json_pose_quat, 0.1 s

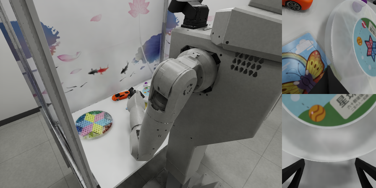R 585 -393 61, -5 37 -93, 99 10 -1, 89. L 549 -94 53, 43 -59 -68, -24 -80 54, 0. Camera -262 582 830, 63 -54 -56, -65 -76 0
{"right": {"position": [0.585, -0.393, 0.061], "rotation": [0.147, -0.659, -0.728, -0.123], "gripper": 0.089}, "left": {"position": [0.549, -0.094, 0.053], "rotation": [0.309, 0.916, -0.048, 0.250], "gripper": 0.000}}

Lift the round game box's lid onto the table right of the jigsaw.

{"right": {"position": [0.584, -0.399, 0.047], "rotation": [0.167, -0.653, -0.724, -0.149]}, "left": {"position": [0.545, -0.163, 0.063], "rotation": [0.371, 0.898, -0.061, 0.228]}}
